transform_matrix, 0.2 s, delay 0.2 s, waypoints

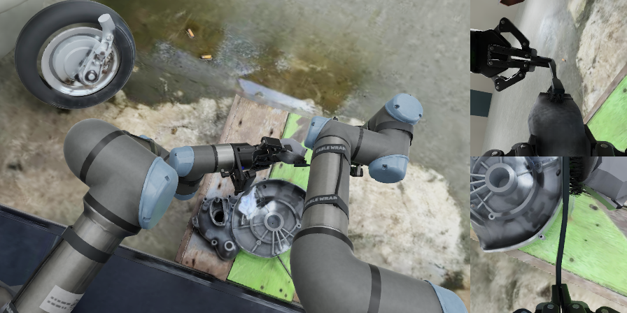R 736 -245 322, -29 11 -95, 81 56 -18, 5. L 690 -92 337, 58 -73 -35, -45 7 -89, 44. Camera 373 -106 1445, 21 12 -97, 48 -88 0
right matrix: -0.512 0.810 -0.287 0.736 0.822 0.559 0.111 -0.245 0.250 -0.179 -0.951 0.322; gripper: 0.005
left matrix: -0.674 -0.452 0.584 0.690 -0.678 0.066 -0.732 -0.092 0.292 -0.890 -0.351 0.337; gripper: 0.044

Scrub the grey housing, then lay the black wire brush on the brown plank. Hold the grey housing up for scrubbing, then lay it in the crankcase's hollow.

right matrix: -0.575 0.765 -0.291 0.740 0.770 0.626 0.124 -0.251 0.277 -0.153 -0.949 0.320; gripper: 0.000
left matrix: -0.675 -0.448 0.586 0.690 -0.679 0.069 -0.731 -0.092 0.287 -0.891 -0.351 0.337; gripper: 0.004
